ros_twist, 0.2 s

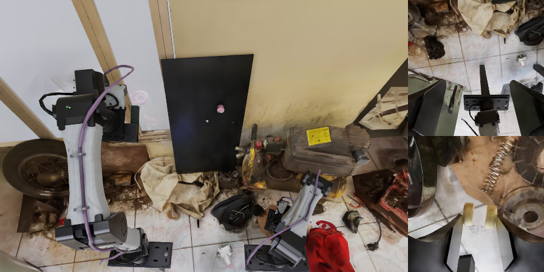R 190 -324 123, 47 -7 -88, -26 -96 -7, 45. L 271 270 778, 48 -1 -88, -2 -100 0, 87. Camera -116 13 1379, 56 1 -83, 3 -100 0

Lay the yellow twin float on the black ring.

right_twist: {linear: {x: 0.038, y: -0.121, z: -0.016}, angular: {x: -0.03, y: -0.02, z: -0.69}}
right_gripper: {position: 0.000}
left_twist: {linear: {x: 0.000, y: 0.000, z: 0.000}, angular: {x: 0.00, y: 0.00, z: 0.00}}
left_gripper: {position: 0.087}
